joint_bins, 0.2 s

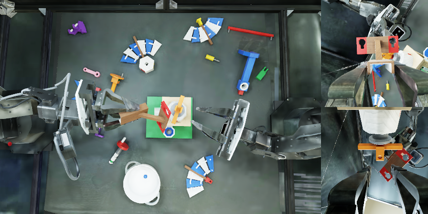R joints 15 -8 65 -139 64 -21, 25 -87 206, 35 94 0, -94 35 0, 27. L joints 15 -22 54 42 -32 22, 30 65 256, -11 -98 -14, -52 17 -84, 29. Camera 2 -4 694, 9 2 -100, 1 -100 -2

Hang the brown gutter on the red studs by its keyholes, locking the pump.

128 128 128 128 128 128 117 123 123 135 118 132 138 0
